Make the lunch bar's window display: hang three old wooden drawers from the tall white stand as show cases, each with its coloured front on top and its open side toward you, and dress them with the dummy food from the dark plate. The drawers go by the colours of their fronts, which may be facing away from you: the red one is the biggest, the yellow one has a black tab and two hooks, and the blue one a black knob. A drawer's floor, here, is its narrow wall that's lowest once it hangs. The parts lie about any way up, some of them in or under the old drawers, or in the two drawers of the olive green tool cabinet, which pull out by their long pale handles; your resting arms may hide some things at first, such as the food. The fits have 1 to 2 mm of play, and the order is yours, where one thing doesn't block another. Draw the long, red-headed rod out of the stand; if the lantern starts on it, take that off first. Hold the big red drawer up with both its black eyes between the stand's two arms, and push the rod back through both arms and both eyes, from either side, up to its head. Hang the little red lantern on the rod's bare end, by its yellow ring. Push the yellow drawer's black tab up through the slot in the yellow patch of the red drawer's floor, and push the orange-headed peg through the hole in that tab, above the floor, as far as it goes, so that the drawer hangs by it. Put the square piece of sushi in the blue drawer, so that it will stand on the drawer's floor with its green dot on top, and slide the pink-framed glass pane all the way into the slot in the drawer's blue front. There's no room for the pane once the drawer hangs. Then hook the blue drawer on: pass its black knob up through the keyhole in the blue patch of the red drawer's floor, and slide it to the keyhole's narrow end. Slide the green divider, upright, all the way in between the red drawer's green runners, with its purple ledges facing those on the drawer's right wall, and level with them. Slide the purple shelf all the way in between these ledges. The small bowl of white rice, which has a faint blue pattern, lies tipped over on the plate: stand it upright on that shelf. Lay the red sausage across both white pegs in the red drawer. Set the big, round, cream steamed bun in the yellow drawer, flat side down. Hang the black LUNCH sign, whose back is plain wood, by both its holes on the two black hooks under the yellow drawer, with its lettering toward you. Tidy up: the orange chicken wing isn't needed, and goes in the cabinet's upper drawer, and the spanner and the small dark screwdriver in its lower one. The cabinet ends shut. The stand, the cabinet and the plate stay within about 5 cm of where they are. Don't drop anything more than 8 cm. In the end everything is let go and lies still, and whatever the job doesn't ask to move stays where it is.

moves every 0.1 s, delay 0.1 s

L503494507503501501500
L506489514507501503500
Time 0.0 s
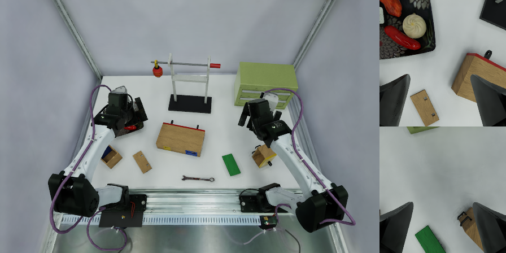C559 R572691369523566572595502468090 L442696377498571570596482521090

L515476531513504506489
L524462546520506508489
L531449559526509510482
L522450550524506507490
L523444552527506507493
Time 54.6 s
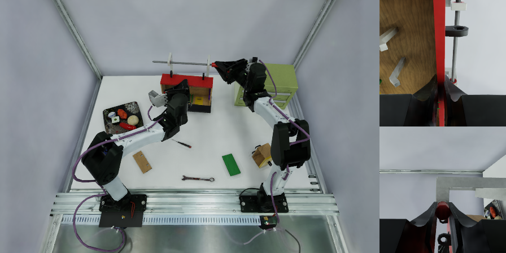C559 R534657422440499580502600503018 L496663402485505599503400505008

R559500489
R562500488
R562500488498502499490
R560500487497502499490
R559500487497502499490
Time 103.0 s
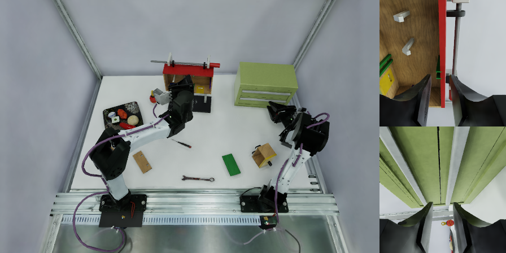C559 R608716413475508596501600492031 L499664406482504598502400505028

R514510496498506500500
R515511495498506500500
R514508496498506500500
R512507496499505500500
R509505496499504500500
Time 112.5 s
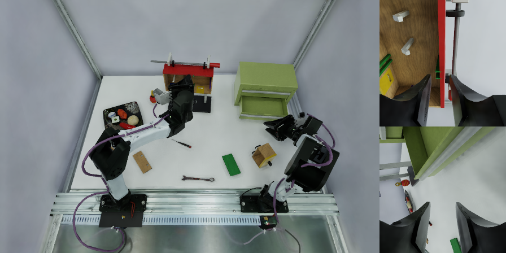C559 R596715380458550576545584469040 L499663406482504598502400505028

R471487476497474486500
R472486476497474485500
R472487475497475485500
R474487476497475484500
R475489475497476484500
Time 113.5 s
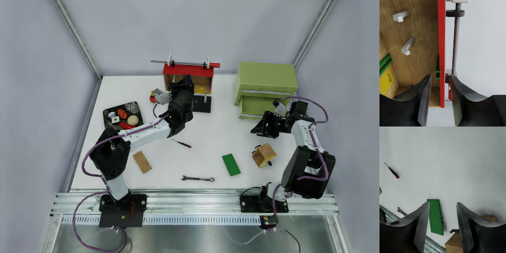C559 R576709367445570545581559507042 L499663406482504598502400505028

R469499472503476485500
R468503470503476486500
R467508467502477487500
R467512464501478487500
R468514463500478487500
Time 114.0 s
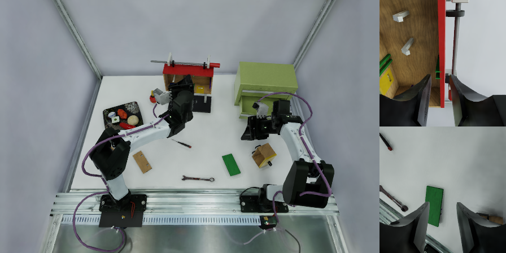C559 R563709359445577534582542538042 L499663406482504598502400505028

R468513465501478487500
R469513466502479486500
R470514466502479486500
R471513468503479486500
R472512471504480486500
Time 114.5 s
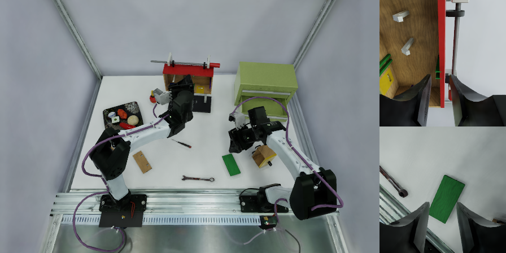C559 R548713346449583520571528564042 L499663406482504598502400505028

R472513473505480486500
R472513473505480487500
R472513474505481487500
R473514475504481486500
R472515475504481486500
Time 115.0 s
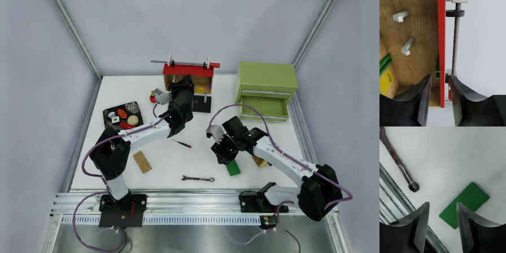C559 R534716334456589511549514586042 L499663406482504598502400505028

R471512477505481486500
R469506480507482488500
R470501485507484490500
R476499490506488492500
R482500493505490493500
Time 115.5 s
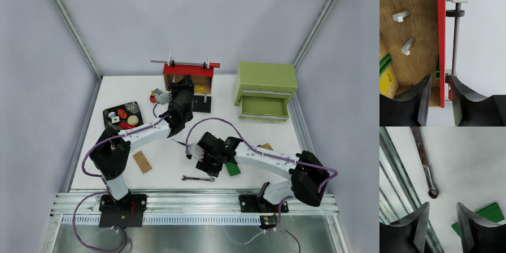C559 R523722322468595504524504597042 L499663406482504598502400505028

R486500494505492494500
R487499493504492494500
R489499493504493495500
R491498495503494495500
R495498497503495496500
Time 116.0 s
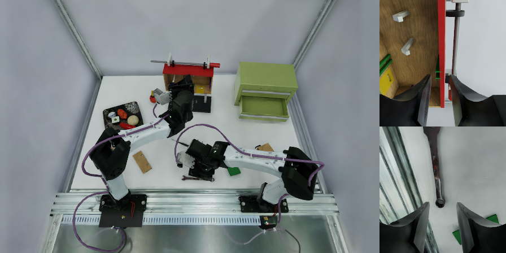C559 R517724319472596504513499599042 L499663406482504598502400505028

R495498497502496496500
R495498496502496496500
R494498495501496496500
R495498495501496496500
R498497497501498496500
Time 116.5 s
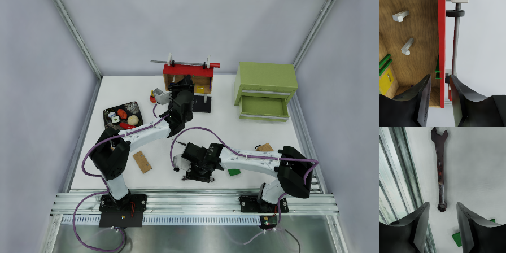C559 R514724317473596505507497600042 L499663406482504598502400505028

R501497498501499497500
R502497499501499497500
R503497499500499497500
R503497499500500497500
R502497499
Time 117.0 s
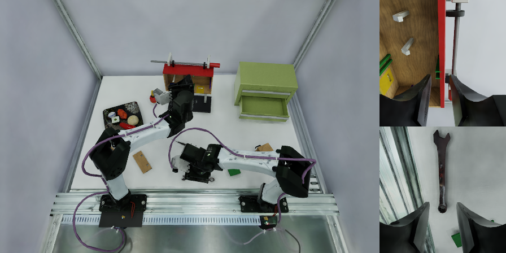C559 R513724317474597505506497600042 L499663406482504598502400505028

R502499499
R502500499
R502501499
hold
hold
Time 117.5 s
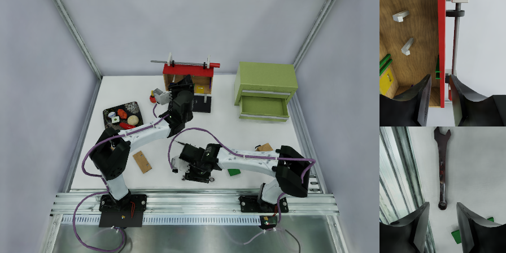C559 R514724317477597505505496600042 L499663406482504598502400505028

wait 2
R495505501
R492510502501500501500
R489519503
R486526504
R489528503
R493529502
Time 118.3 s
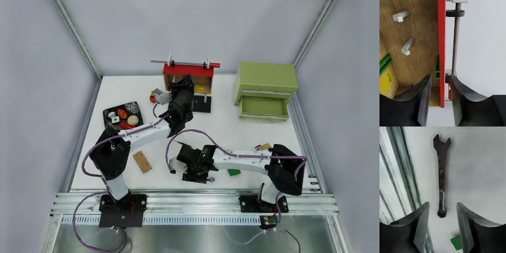C559 R511728317477597505504496600042 L499663406482504598502400505028

R498525500500501500500
R498520500
R499517500
R501515499
R503513498
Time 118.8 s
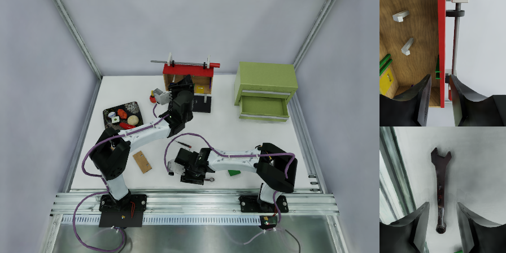C559 R509735318477597505504496600042 L499663406482504598502400505028

R504512498
R504510498
R505509498
R505508498
R505508498
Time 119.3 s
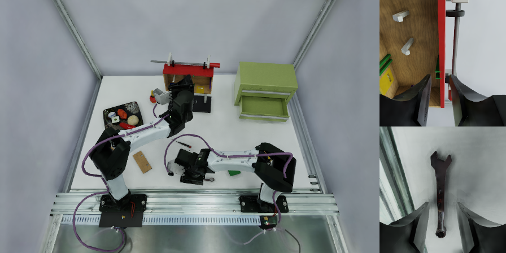C559 R509736318476597505504495600042 L499663406482504598502400505028

R506508498499502498460
R505507498499502498460
R503504499500501499470
R502503499500501499490
R502503499500501499490
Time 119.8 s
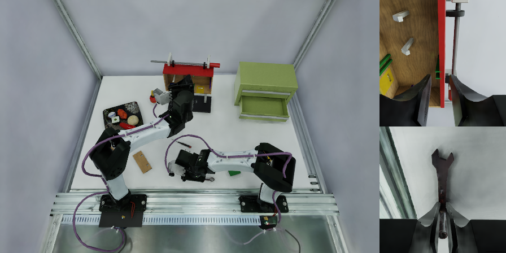C559 R509737318477597505505496600011 L499663406482504598502400505028

R502503499499501500490
R504500498499501499490
R505497498
R505488498499500498490
R506479498
R505474498
R503470499
R498467501
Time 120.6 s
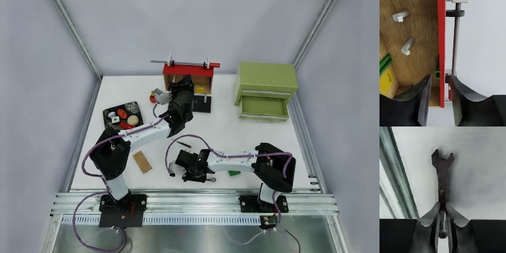C559 R511736317481598504505497600011 L499663406482504598502400505028

R494466502501500504490
R493466503501500505490
R492466503502500506490
R493470503501500505490
R493474503501500505490
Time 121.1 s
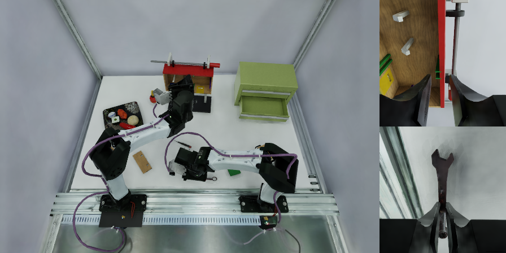C559 R512731317482598504505497600011 L499663406482504598502400505028

R493478503501500505490
R494480503501500505490
R493480503501500505490
R493480503501500505490
R493481503501500505490
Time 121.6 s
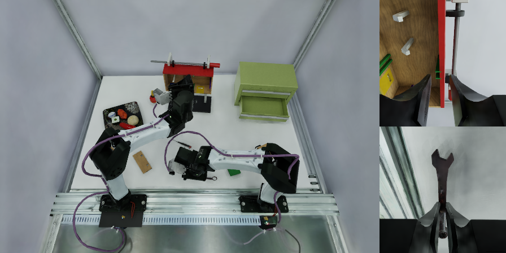C559 R511729317481598504505497600011 L499663406482504598502400505028

R495487502501500503490
R499495500
R501502499
R502504500
R501503500
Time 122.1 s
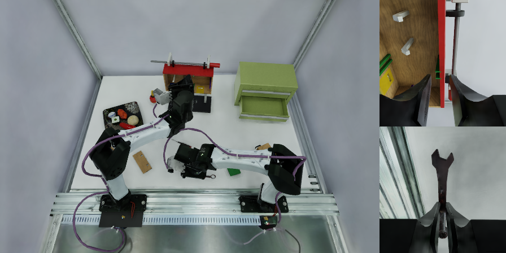C559 R510725317477597506505495600011 L499663406482504598502400505028

R500503500
R500503500
R500503500
R500503500
R500503500
R500503500
R500502501
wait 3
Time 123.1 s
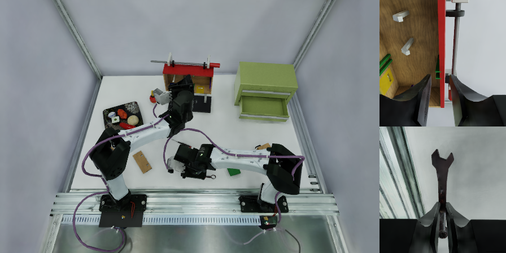C559 R510725317478597505505496600011 L499663406482504598502400505028

hold
R505499505500498501490 L496502498498502503500
R511498511500497501490 L493505497496504507500
R521495520500496500490 L485508492494506512500
R530493527500496500490 L479509486492509515500
R535491526500495500490 L472509484492509517500
R539490525499494500490 L470508484492509517500
R539491523499494499490 L472512483491509518500
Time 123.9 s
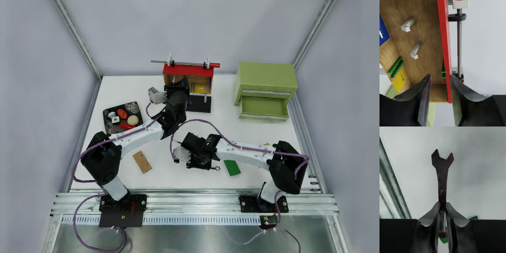C559 R516724328477597506507495600011 L494664403488508599513401509028

R540492523498493499490 L473518482489510519500
R531495513498493499490 L480519486491508516500
R530494513498493499490 L478518486491508516500
R529492515499493500490 L478519485491508516500
R532490521499494500490 L473521483490509518500
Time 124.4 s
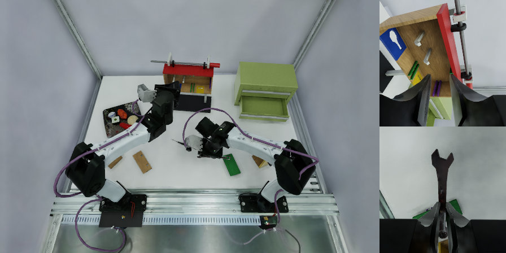C559 R528721339478597505506496600011 L486665399494514599530406515028

R526490518499496501490 L477516485492507514500
R524487519500495501490 L478514485492507513500
R522486520500494502490 L479516485492507513500
R527486524500494502490 L475519484491508515500
R522489519499496501490 L478517487492506512500
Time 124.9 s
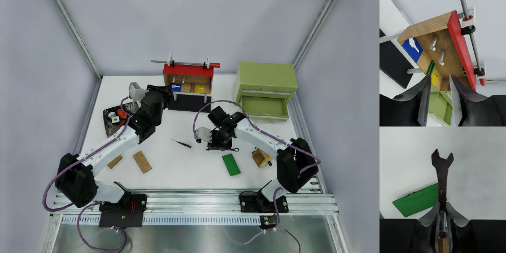C559 R539719349478597505505496600011 L478666395499520598543412519028

R523492519498495500490 L483513489494505509500
R523494518497494500490 L489512491495504507500
R527492523497495501490 L488512493496503506500
R523493518498496501490 L489510494497502504500
R522493517498495501490 L491509495498501503500
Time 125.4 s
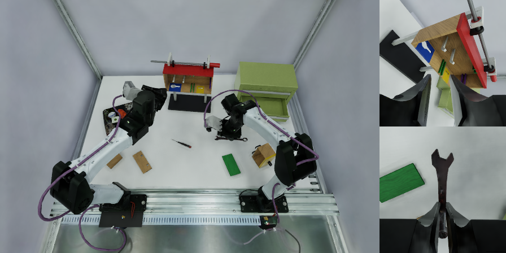C559 R549715360478597506507495600011 L473667392501524597551416521028

R522493517497495501490 L494509495498501502500
R526491522497495501490 L495510496498501502500
R522493518497497501490 L495510496
R522493516497496501490 L495509496
R521493515497495501490 L495507497
